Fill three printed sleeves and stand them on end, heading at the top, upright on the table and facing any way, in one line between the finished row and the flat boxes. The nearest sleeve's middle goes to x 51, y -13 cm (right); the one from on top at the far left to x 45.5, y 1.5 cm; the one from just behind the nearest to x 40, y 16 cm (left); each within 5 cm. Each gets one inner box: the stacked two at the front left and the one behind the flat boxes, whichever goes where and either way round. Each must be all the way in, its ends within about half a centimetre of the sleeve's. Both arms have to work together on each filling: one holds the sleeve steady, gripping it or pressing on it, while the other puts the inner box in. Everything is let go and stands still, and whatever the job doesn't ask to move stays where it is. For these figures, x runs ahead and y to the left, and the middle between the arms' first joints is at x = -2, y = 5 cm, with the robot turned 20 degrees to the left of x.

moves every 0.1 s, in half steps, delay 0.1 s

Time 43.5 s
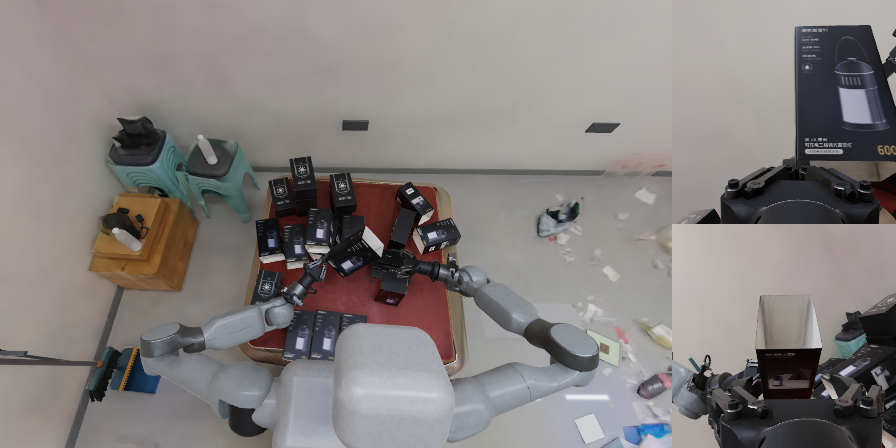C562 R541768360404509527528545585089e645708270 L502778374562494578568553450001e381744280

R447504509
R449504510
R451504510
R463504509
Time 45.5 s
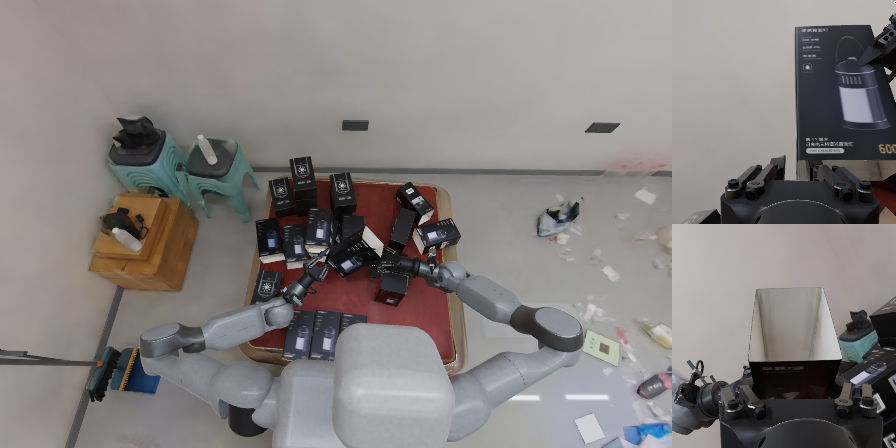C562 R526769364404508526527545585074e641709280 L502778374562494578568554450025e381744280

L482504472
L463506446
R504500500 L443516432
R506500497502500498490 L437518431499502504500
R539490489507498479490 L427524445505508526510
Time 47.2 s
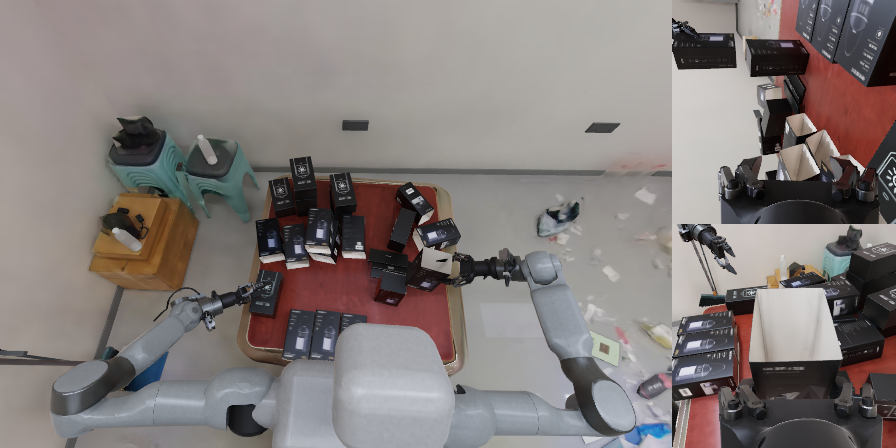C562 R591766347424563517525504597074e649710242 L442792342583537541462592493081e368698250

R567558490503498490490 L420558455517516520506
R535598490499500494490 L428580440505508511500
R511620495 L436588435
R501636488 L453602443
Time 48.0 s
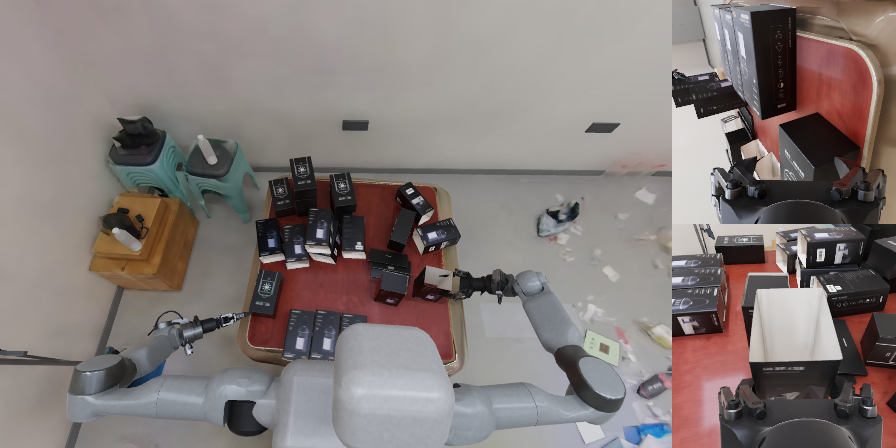C562 R602804346427566519524498597074e648708251 L422820324583544536451587507089e368707255

R501570488
R501540496
R501524494
R502510498
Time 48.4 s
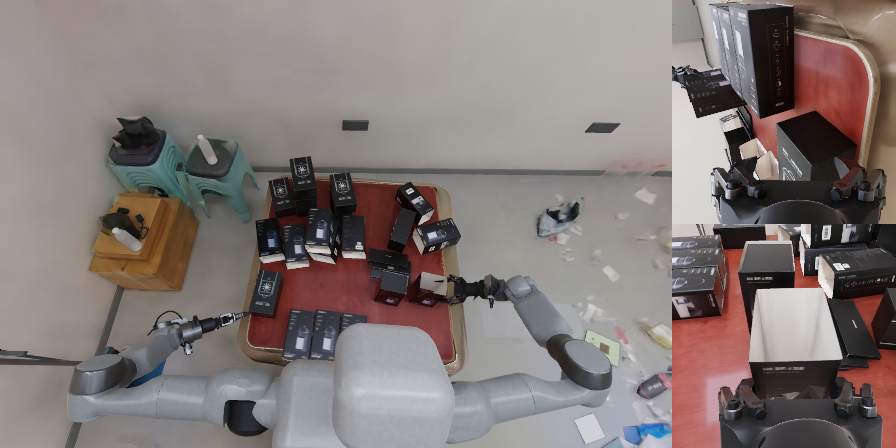C562 R601816345427567518523500597074e647708259 L422821324582544536451587507089e368707255

R502506498
R502502500500500498516
R502502500500500500516
R502500500500500500513
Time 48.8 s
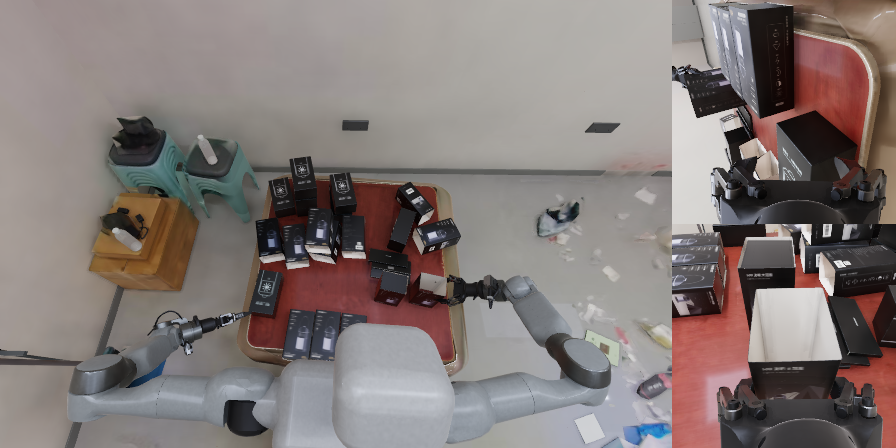C562 R601816345428567518523500597080e647708260 L422821324582544536451587507089e368707255

R504502498
R502502498
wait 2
R518488500
R534474500
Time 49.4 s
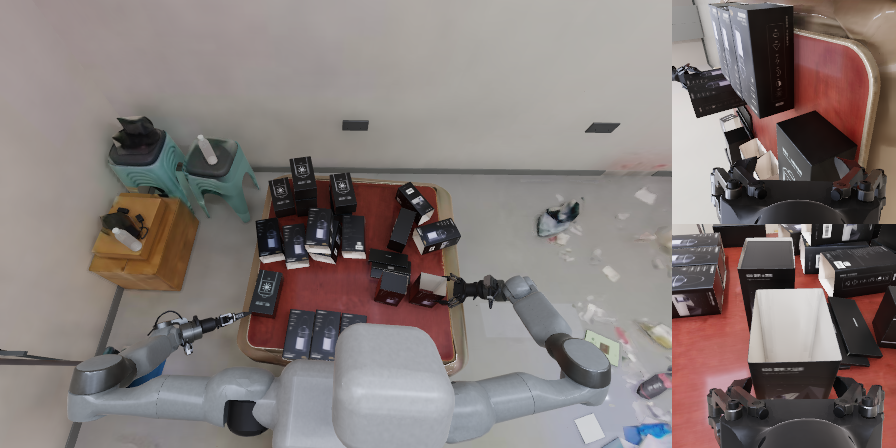C562 R602816344427567517523500597088e647708260 L422821324582544536451587507089e368707255

R549462502
R550456498
R539446489
R528438482
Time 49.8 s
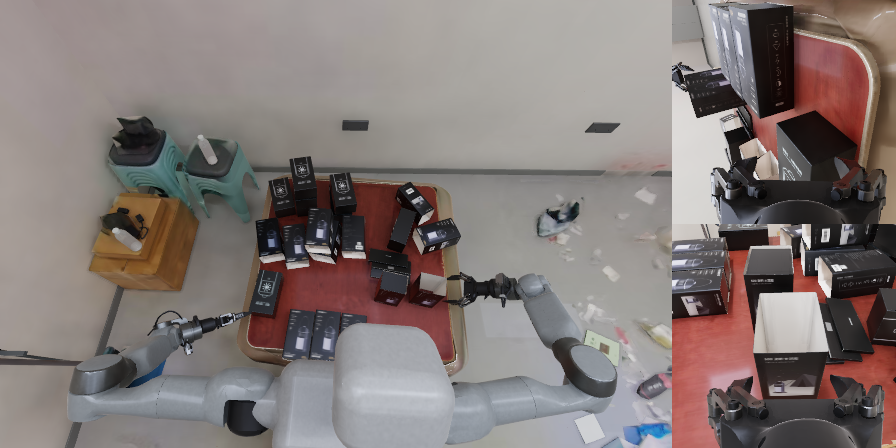C562 R609809343428567516523501597088e648708254 L422821324582544536451587507089e368707255

R495414472502502502491
R469396463504502501491
R437402478506500503482
R420422492507500505487
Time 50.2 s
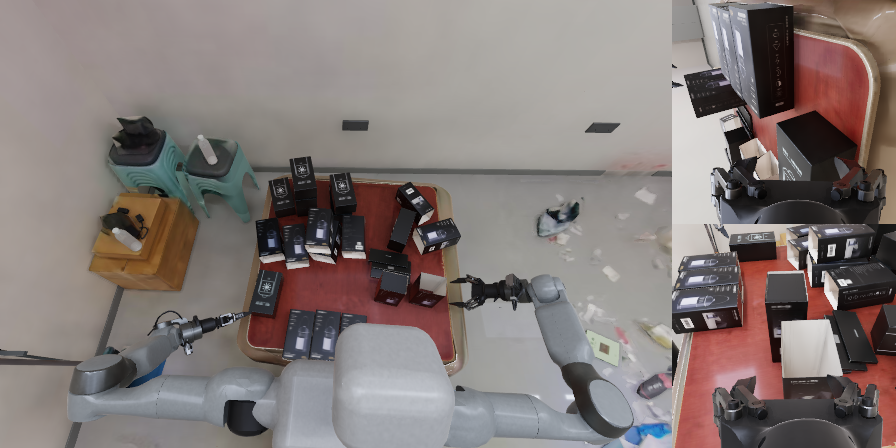C562 R607793336428568516523502597079e649711239 L422821324582544536451587507089e368707255

R396458505505496505477
R383484518504496503483
R371498520500494504475
R367502520499494506483
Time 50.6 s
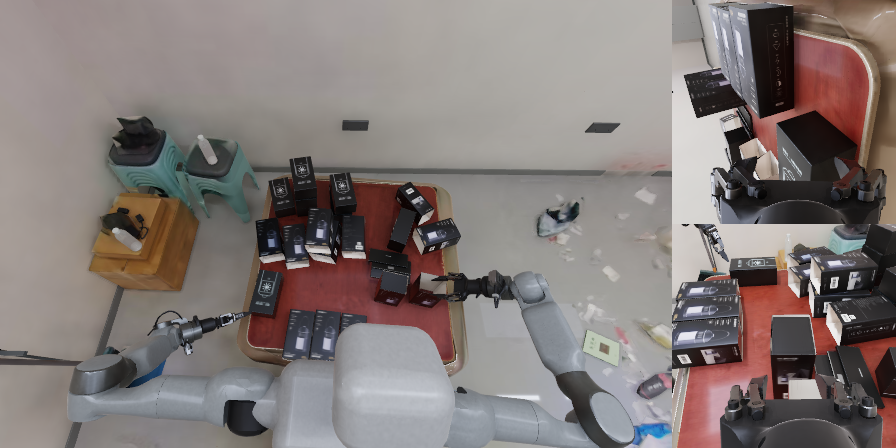C562 R586785339426565518523499597053e648713236 L422821324582544536451587507089e368707255

R367506520499494504475
R367506518498492502482
R367510514498492502477
R369514514498494502485
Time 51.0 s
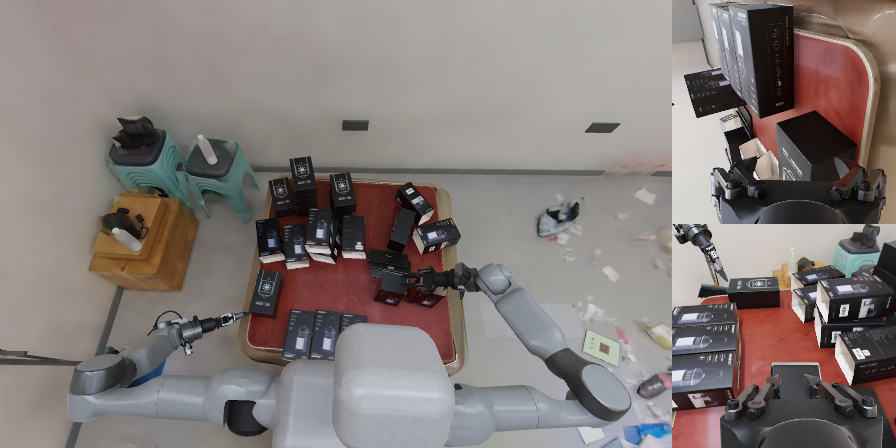C562 R560785346424562518522499598024e648707250 L422821324582544536451587507089e368707255

R368520506498494502486
R367524502498492502493
R366530494498492502495
R368532492
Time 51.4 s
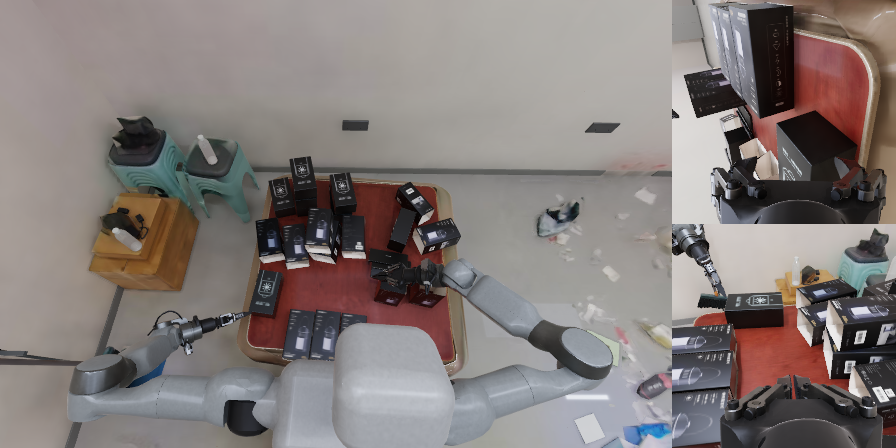C562 R534788349422560517520499598005e644703270 L422821324582544536451587507089e368707255

R367538484498494500496
R367540484
R367544480
R366544478e430538599
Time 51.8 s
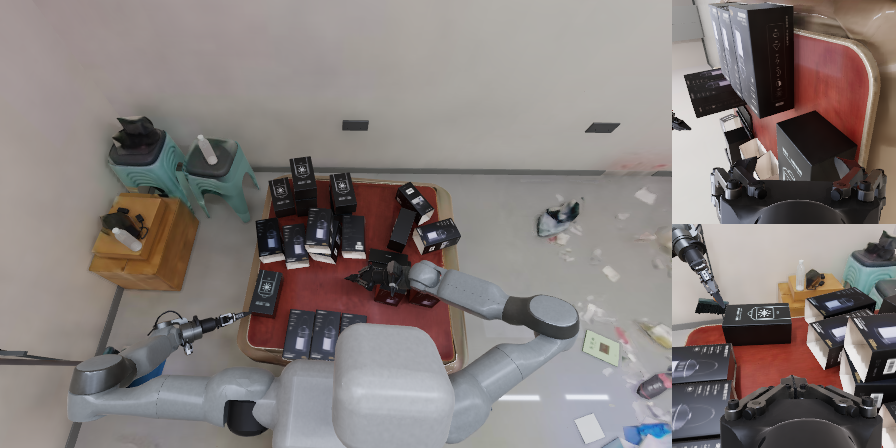C562 R508795350422560516520499598000e635704290 L422821324582544536451587507089e368707255

R366544478e423548594
R365542480
R365544482
R365544480
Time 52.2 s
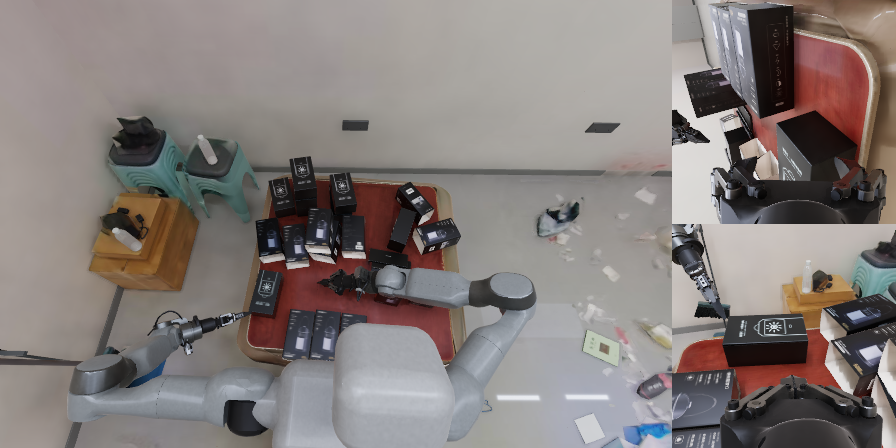C562 R483803348422560516519499598000e619712309 L422821324582544536451587507089e368707255

R367542482
R365542482
R377544487
R392548487e407566528
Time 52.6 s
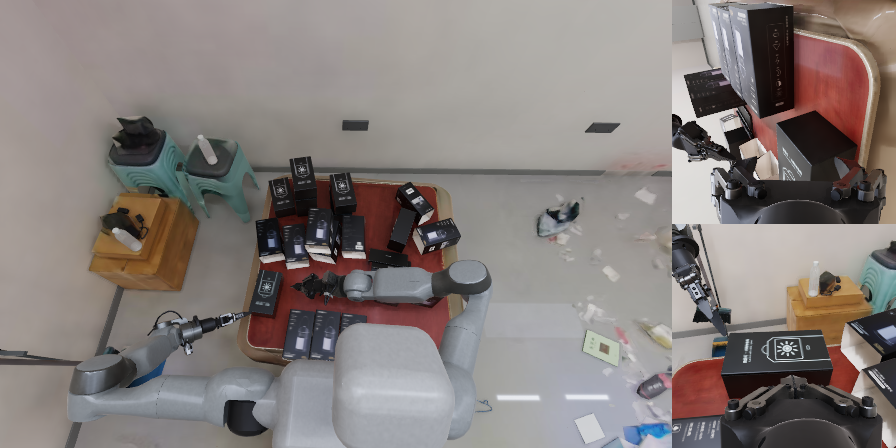C562 R457811347422560515519499598000e599722321 L422821324582544536451587507089e368707255

R421550496e429562513
R439548499
R466532502
R482516498
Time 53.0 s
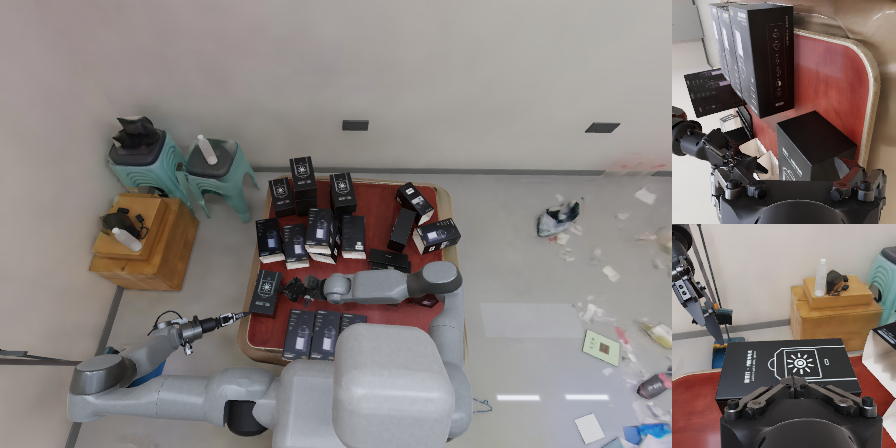C562 R443820346421560514518500598000e585732324 L422821324582544536451587507089e368707255

R492506499
R498504500e501514496
Re503512496
hold
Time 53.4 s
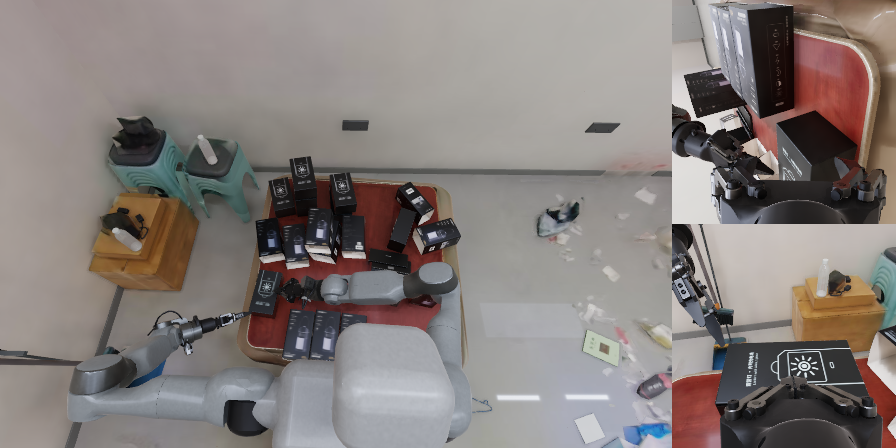C562 R441822346421560514517500599000e583734324 L422821324582544536451587507089e368707255

hold
hold
hold
hold
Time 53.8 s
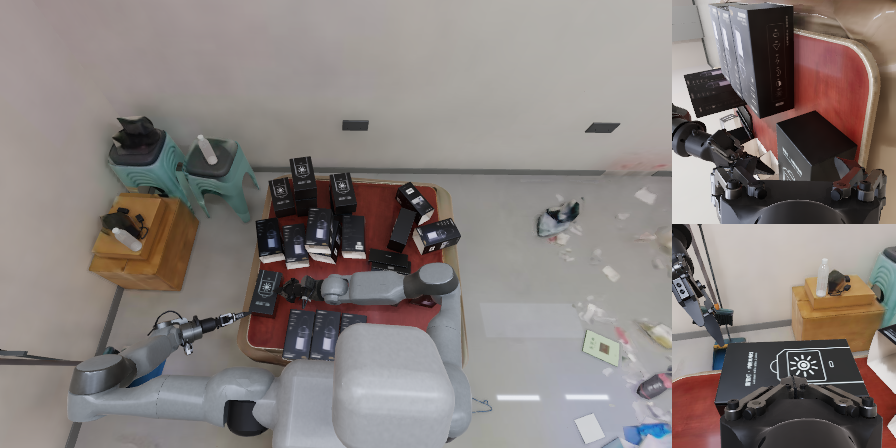C562 R441822346421560514518500598000e583735324 L422821324582544536451587507089e368707255

hold
R500506500
R500510500
R500512500
R498510498
R498510498e503520492
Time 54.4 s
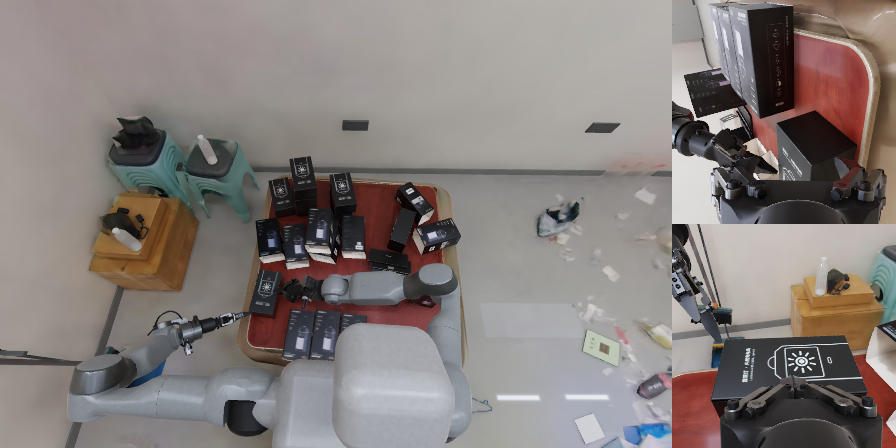C562 R442823347421560514518500598000e583736324 L422821324582544536451587507089e368707255

R498510496e503524492
R500510498
R500510500
R500510500
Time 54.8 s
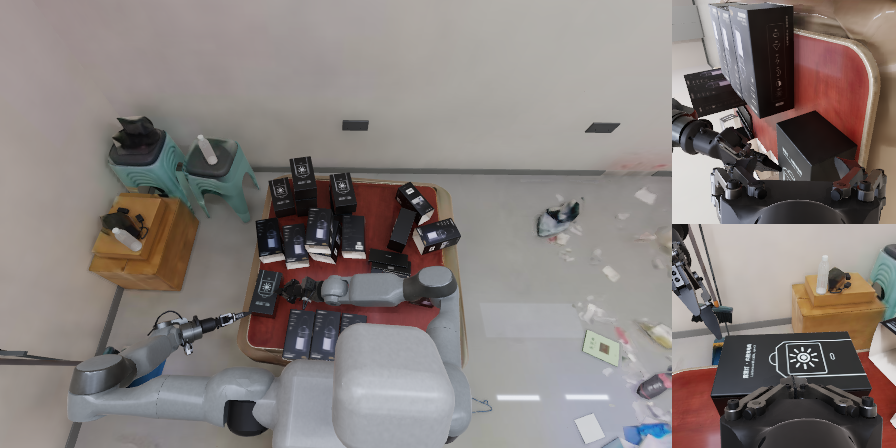C562 R441825346421560514517500598000e584739323 L422821324582544536451587507089e368707255

R500500500
R500500500
hold
hold
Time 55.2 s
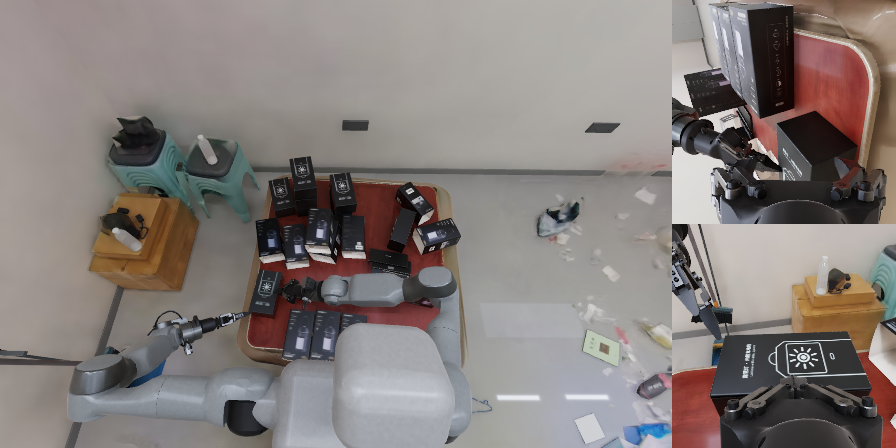C562 R441825346421560514518500598000e584739322 L422821324582544536451587507089e368707255

hold
R508506499
R514510498
R524510497
R534510494
R537514493e533508486
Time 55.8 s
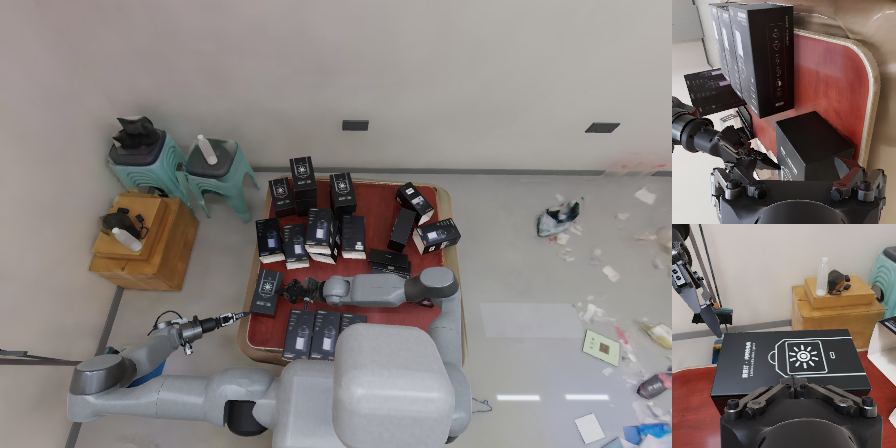C562 R443825346421559514517500598000e586739322 L422821324582544536451587507089e368707255

R538516495e532510484
R539520493
R539520493
R530520494
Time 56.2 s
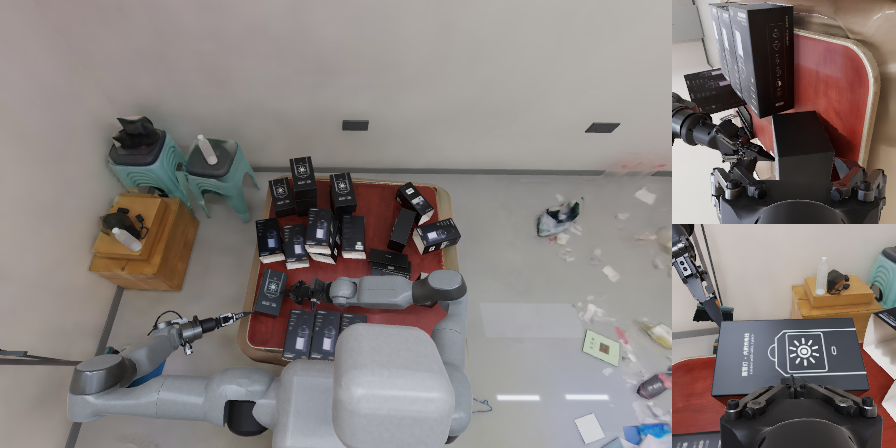C562 R449826345420559514517499599000e591739320 L422821324582544536451587507089e368707255

R520518496
R514514496
R510514497
R508514497
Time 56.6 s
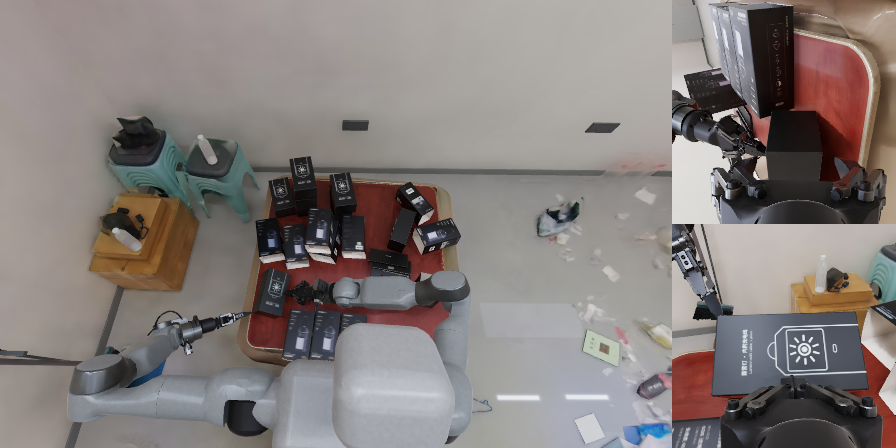C562 R451826345420559514517500598000e593739319 L422821324582544536451587507089e368707255

R508514497
R508512497
R508512497
R508512497
R508512497
R508512497 L517506506
R508512497 L534510514
R508512497 L547514518
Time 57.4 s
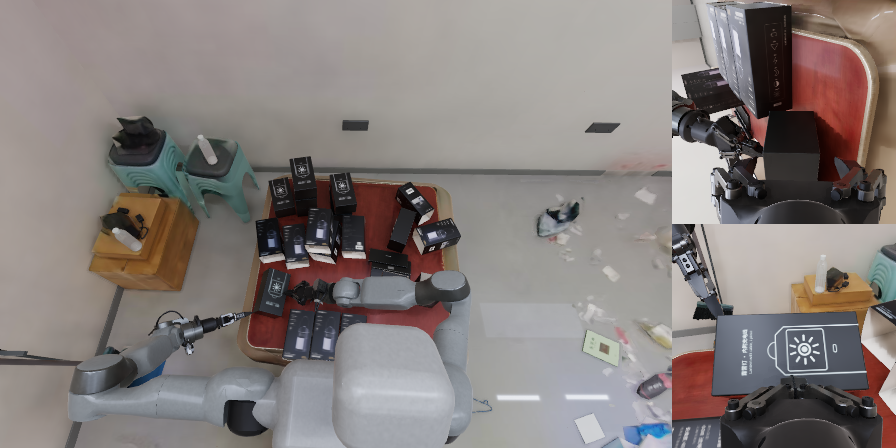C562 R451826345421559514517500598000e593739319 L423822325582544536450587506089e368708256

R508512497 L547516520
R508512497 L545518519
R508512497 L543516521
R508512497 L532514518
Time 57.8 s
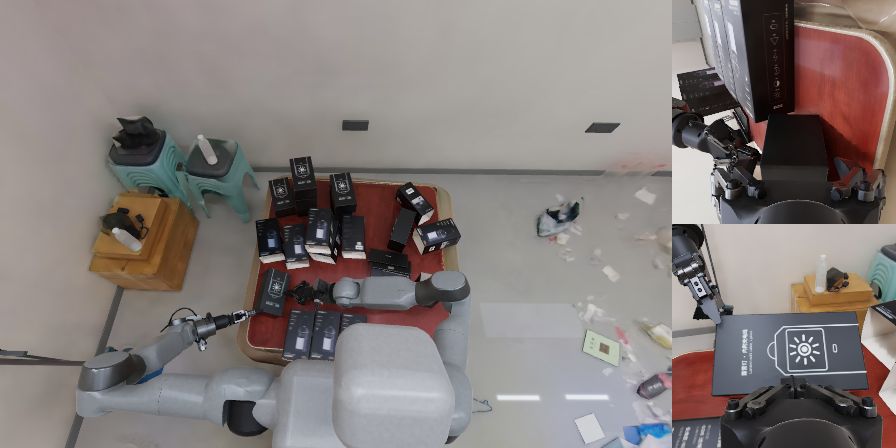C562 R451826345421559514517500598000e593739319 L432826329582544536451587506089e368713257

R508512497 L524510513
R508512497 L513506508
R508512497 L507502505
R508512497 L502500504502500502460
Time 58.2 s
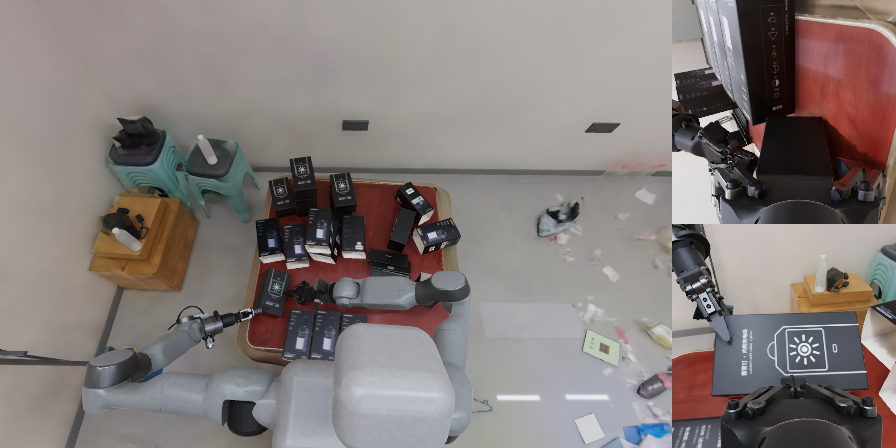C562 R451826345421559514517500598000e593739319 L436828330583544536451587507089e369717259

R508512497 L500498504500500502460
R508512497 L502498502500500500460
R506510497 L500498500500500500460
R504508498 L500498500500500500460
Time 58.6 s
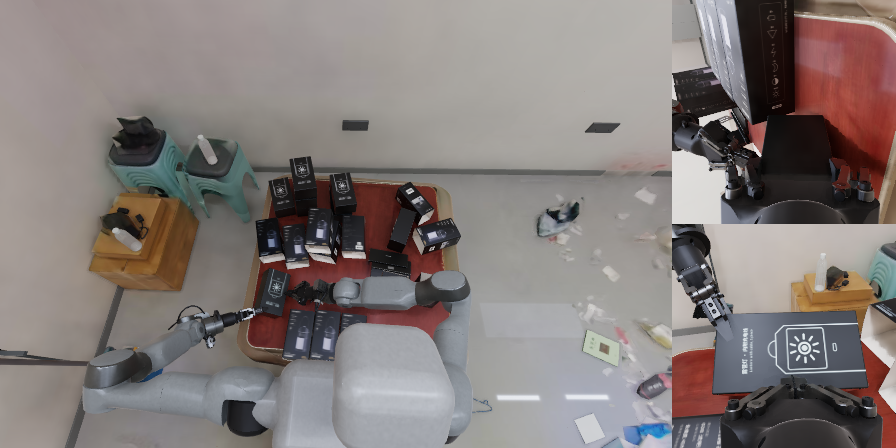C562 R451827345421559514517500598000e593739319 L437828331582544536450587507068e369717259

R504508498 L500498500500500500460
R504508498
R504506498
R504506498
R504506498
R514496496
R526486495
R554464497500500500514 L500488502
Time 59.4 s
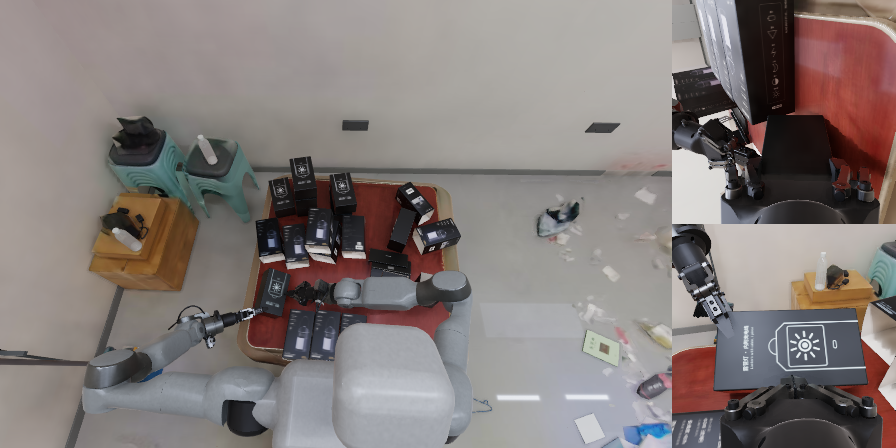C562 R454827344422561514517500598000e597737318 L437828331582544536450587507068e368716258

R571442503500500502506 L500476502
R598436514502502502506 L503456506
R615432518 L509442505498500498490
R622432521502502502506 L534428516491498495490
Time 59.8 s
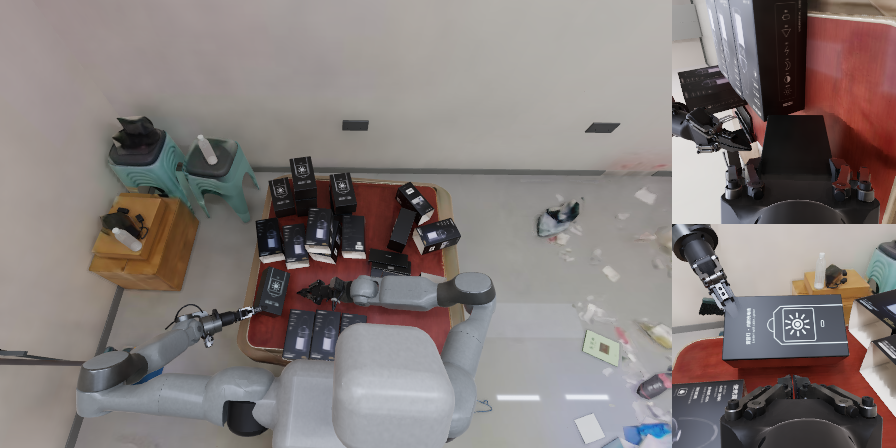C562 R469818343421560513517501599005e609730313 L437822331582544536451587506068e368712257

R622430523502502502505 L557420525485494492490
R622432521502502500507 L581408534480494488490
R622430521502502500505 L589406535476494489490
R622430521504504501508 L593402539476492487490
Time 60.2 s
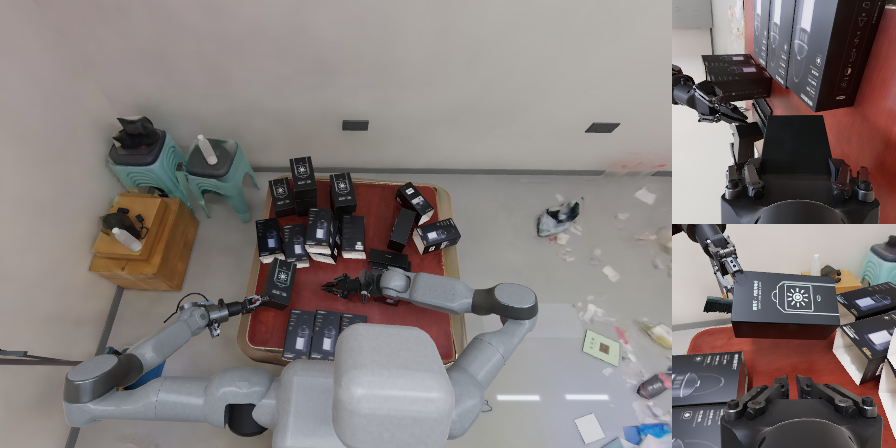C562 R493806345421560512516501599012e628718299 L448806336583545534456589490067e368705253

R622432523504504501506e568466399 L593404537476492487490
R623436517502504500509 L593404535478494489490
R623438519504504500507 L593402535478494489490
R625446513504504500511 L597406532476496489490
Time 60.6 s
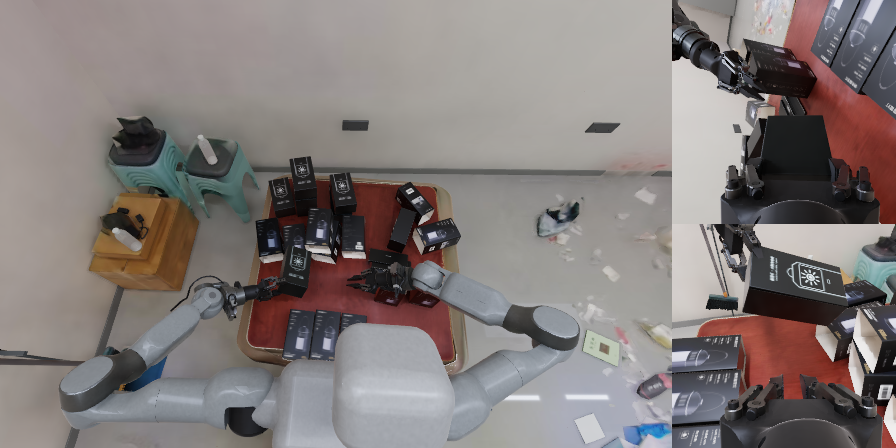C562 R517795347422561512516501599022e640711280 L466788344584544531465588469067e368706253

R626454513504504500509 L597408532476496489490
R630464506502504500514 L598414528476496489490
R629470502502506498510 L601422522476496489490
R633478498504506498516 L606432513474498489490
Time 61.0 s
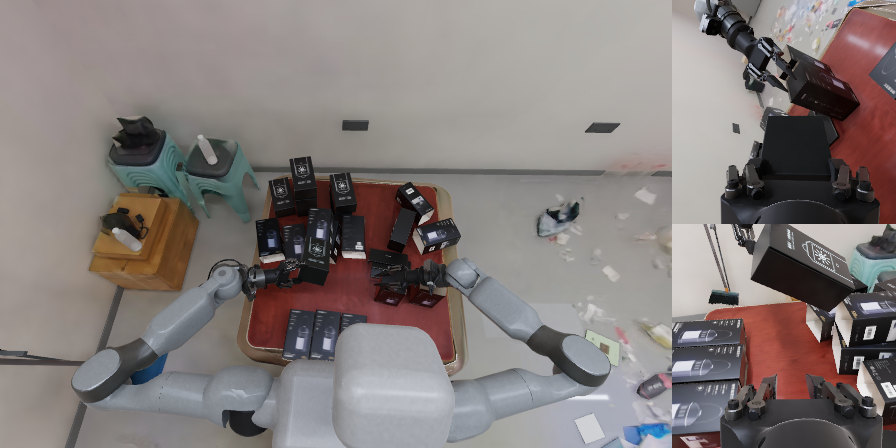C562 R543788346422562512517501599037e647709262 L485771350586544527474582450066e369716261

R632482494504504498511 L610438507474500489490e534600578
R634488492501506496517 L615444500474502489490e547608587
R632486492501506496512 L616450496472502489490
R634488490502504498518 L620460489473502491490
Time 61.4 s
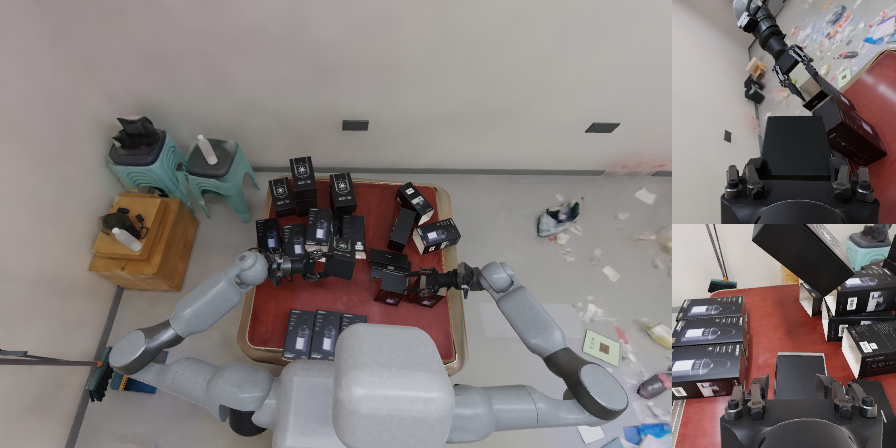C562 R569786342424564513518502598055e649710247 L508759351589542518480572433066e377734278

R634488492504504498512 L623466487473504491490
R634490490503506496517 L626474478471506492490e597572597
R633490488501504496512 L627476480471504493490e608566590
R618504496501504496515 L627474480469506494490
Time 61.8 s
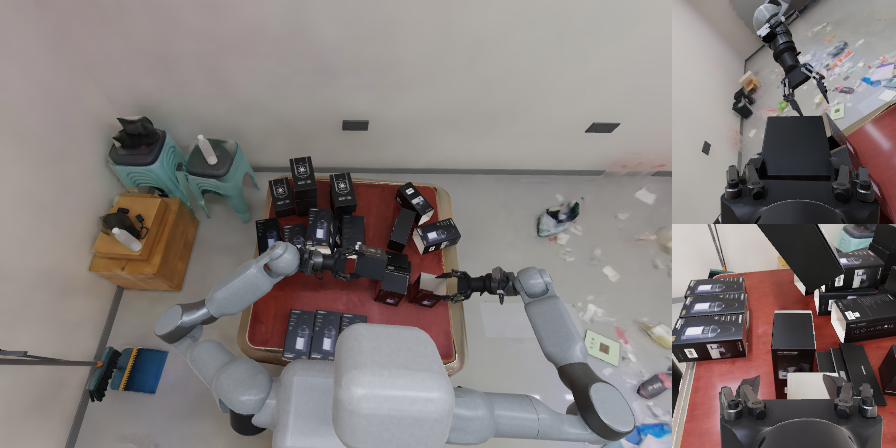C562 R596785338426566514519501598075e649711239 L534753347591540507482557420066e394748298

R603520503501504496509 L625476481469506496490
R562560511500502498507 L621480485469504498490
R529590523 L621482483469506498490
R504590518 L608492491474504499490
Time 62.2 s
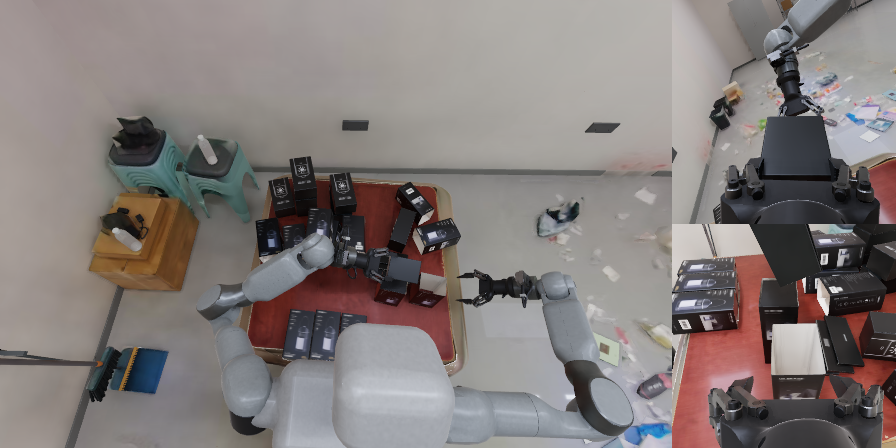C562 R614793339427567517522500597088e649711242 L560748342593538495480538410066e417755314

R498576516 L598502496478502501490
R495542511 L583512502482500502490
R495516505 L575518503484500502490
R497500506 L565524508486500502490
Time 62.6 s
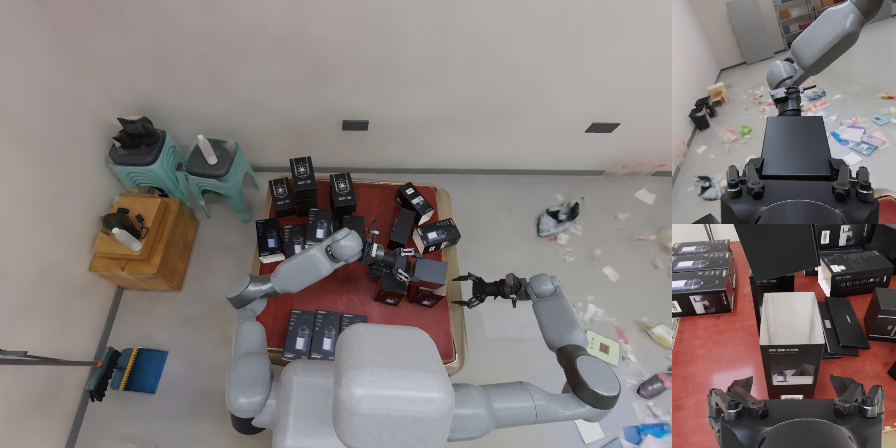C562 R614806341428567515522501598088e649710251 L579748341592536488478524405066e436757321

R497498504 L561528507488500501490
R497496504 L545522507490500501490e526480517
R495496505 L533514504492500501490e511472521
R495496505 L513510508
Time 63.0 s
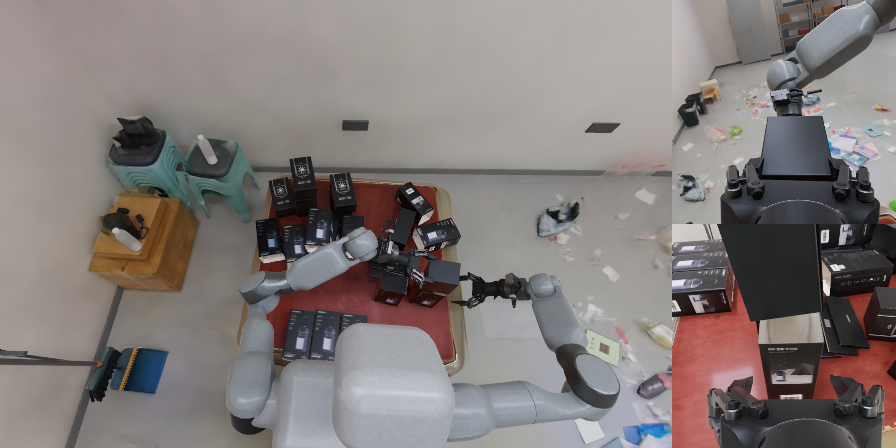C562 R615806341428567515522501598088e648710252 L590752341592535485478515404066e445756323

R496496502 L506506501
R496496502
R497496504
R497496504
R496496502
R496496502
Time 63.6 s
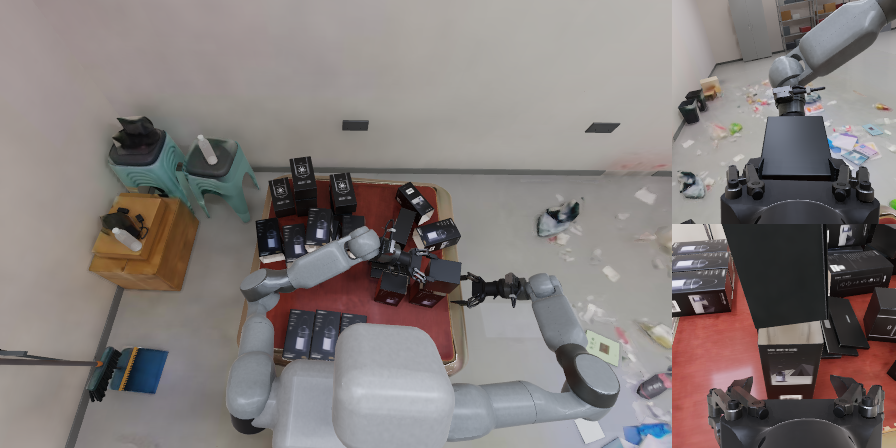C562 R614806342428567515522501598088e648710252 L591753342592536485478515404066e445754324

R496496502
R498496502
R499496504
R499496504
R498496502
R498498502
R498498502
R498498502
R500498502
R500496502
R500498502
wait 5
R484508500
R470520500
R459532497
R460538499
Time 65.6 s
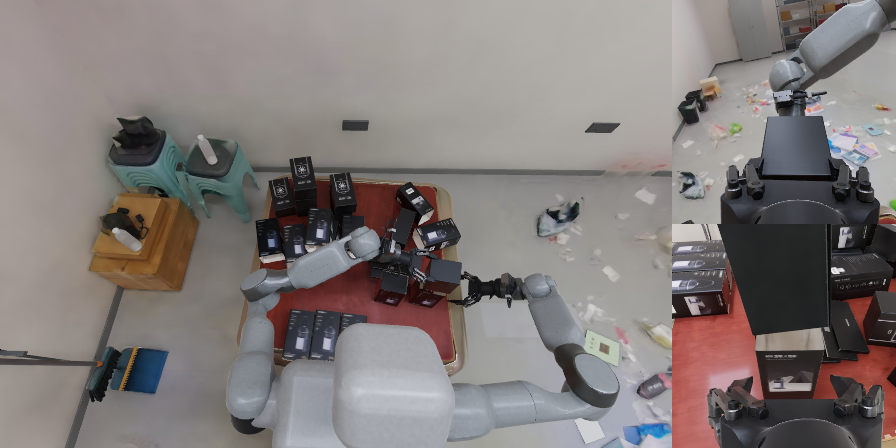C562 R611808343427567517522500598088e648711253 L591753342592536485478515404066e445754324

R460538501
R462536503
R470528504
R478522503
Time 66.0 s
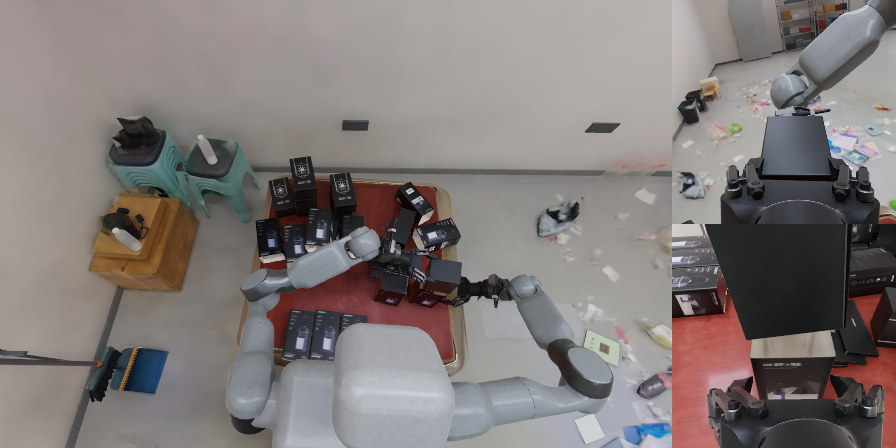C562 R604814344427567516522500598088e648711256 L591753342592536485478515404066e445754324

R486512502
R492508499
R496504499500500500460
R498504498500500500460
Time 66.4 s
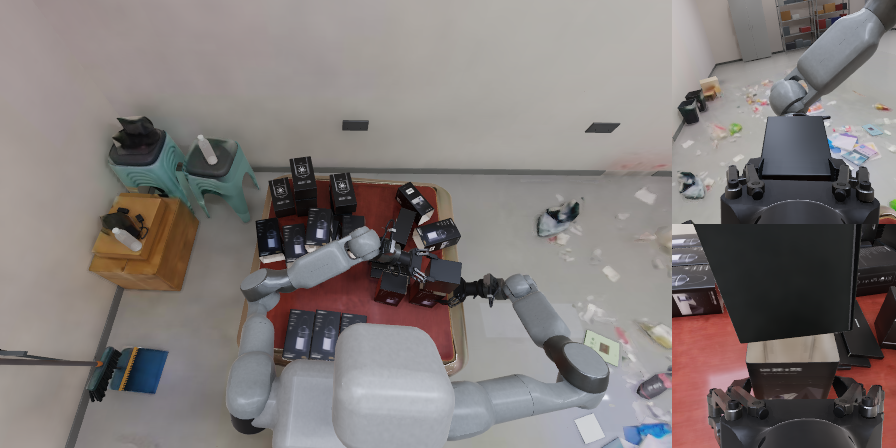C562 R601816345427567516522500598078e648712258 L591753342592536485478515404066e445754324

R500502498500500500460
R500502496500500500460
R500502498500500500460
R500502498500500500460
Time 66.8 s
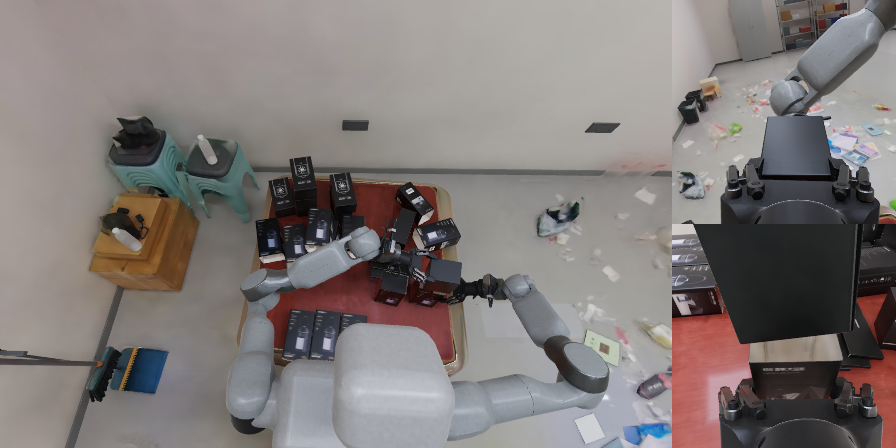C562 R601816345427567516522500598074e648712258 L591753342592536485478515404066e445754324

hold
R502502498
R502502498
R502502498
R500502496
R500502496
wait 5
L498508498504500500490
L498518498508500497490
L496526497506500499490
L496526499e478488505
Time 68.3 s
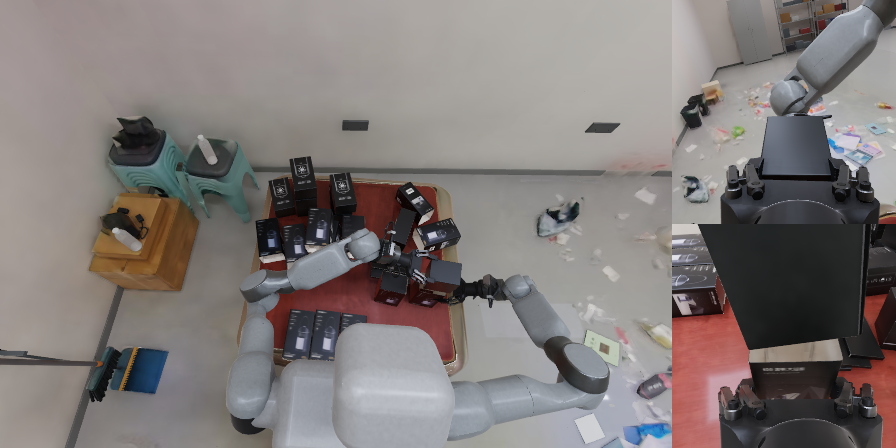C562 R601817345427567516522500598074e648712258 L591755342592535485478518404066e444755324

L498518498e479480509
L494518503504498500490
L492512499
L489506495
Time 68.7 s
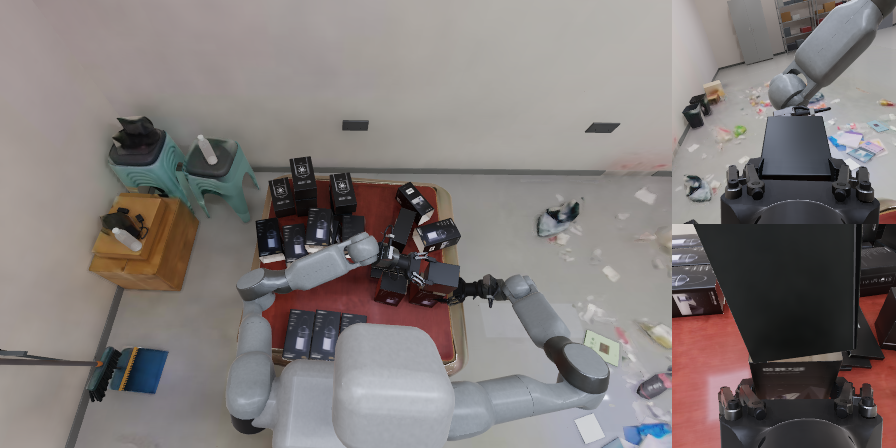C562 R601817345427567516522500598074e648712258 L591759341593535486479520404066e441753325

L485500494e477480507
L481502494e471476508
L481504494
L483504492
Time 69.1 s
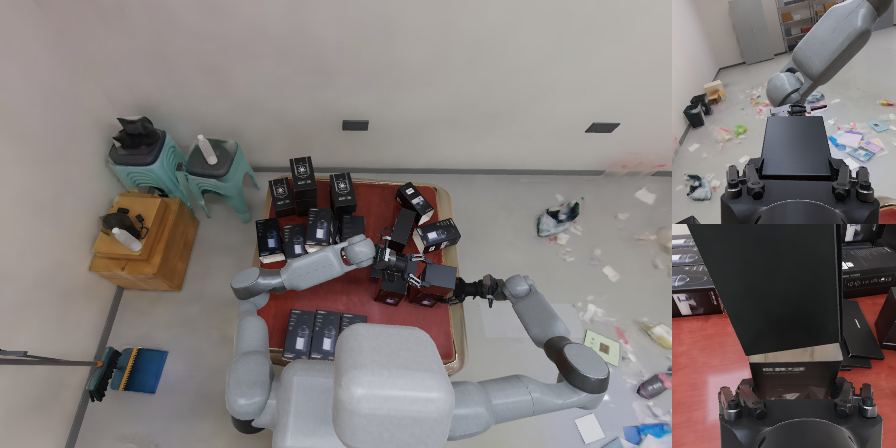C562 R601817345427567516522500598074e648712258 L588759340593535487479520404066e438751325

L492512499498500502490
L499520504495500505490
L503524508495500507490e505482511
L507526507495500509490e508474515
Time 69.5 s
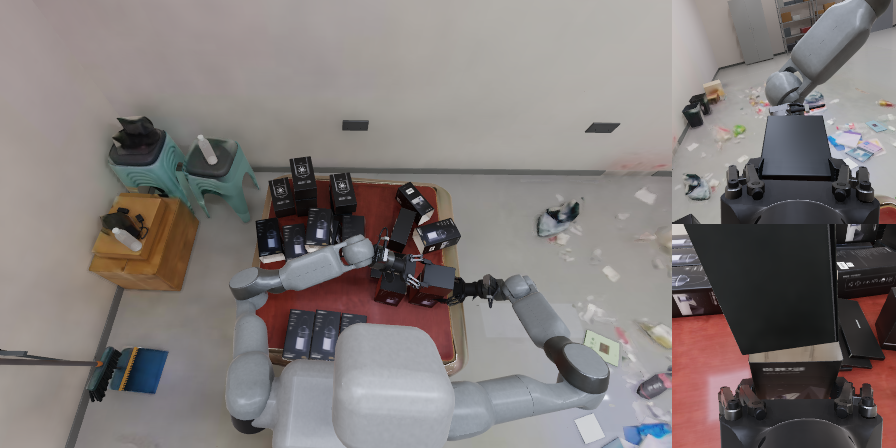C562 R601817345427567516522500598074e648712258 L588760340593535486479518404066e437750325

L509524507495500509490
L511522507495498509490
L511518507495498509490
L511516507495500509490e516472516
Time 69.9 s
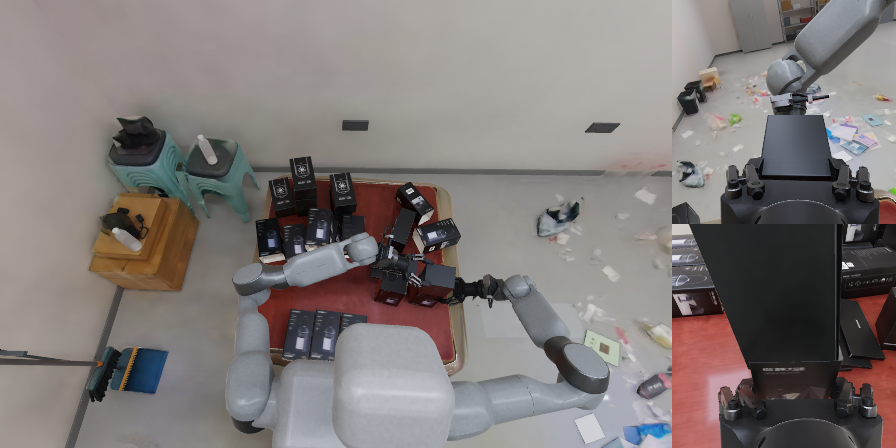C562 R601817345427567516522500598074e648712258 L590764342591540486479514403066e440747328

L511514507495500507490e512468517
L511514505497500506490
L506508501
hold
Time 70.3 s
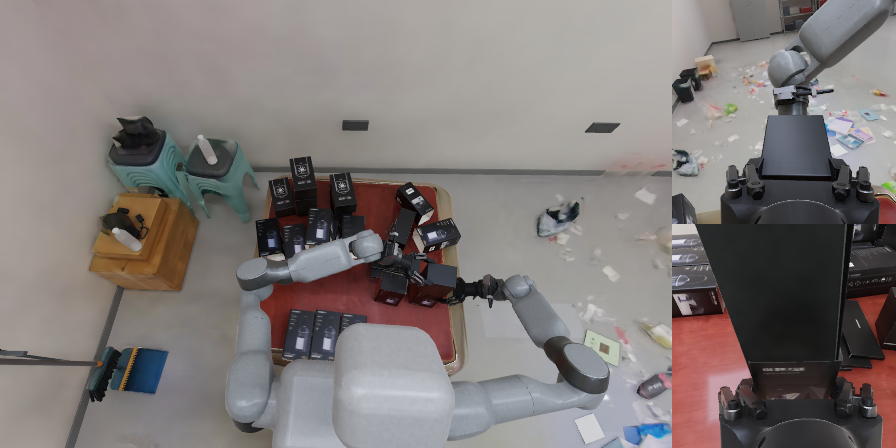C562 R601817345427567516522500598074e648712258 L592766343589543485478510403067e442743330

hold
hold
L507514505497500504490
L513528510493500509490
L516546514491500509490
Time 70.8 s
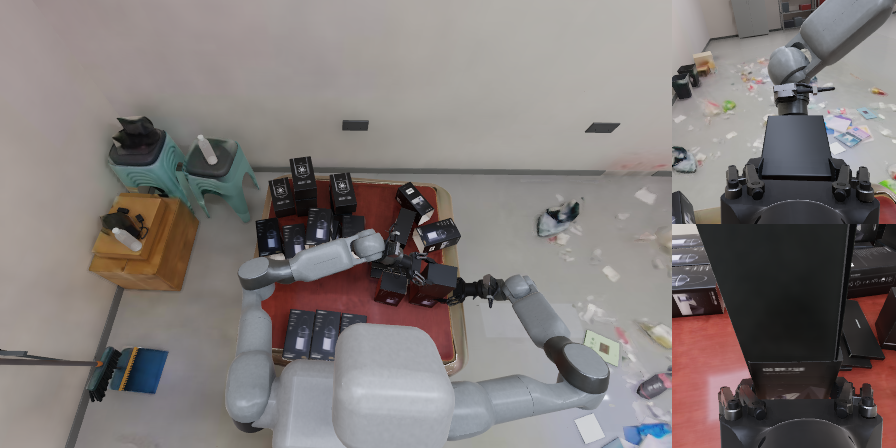C562 R601817345427567516522500598074e648712258 L593768344588545484478508403067e444742330

L514554516491500507490
L508568513493498505490e516500502
L505578509e510508497
L501584506
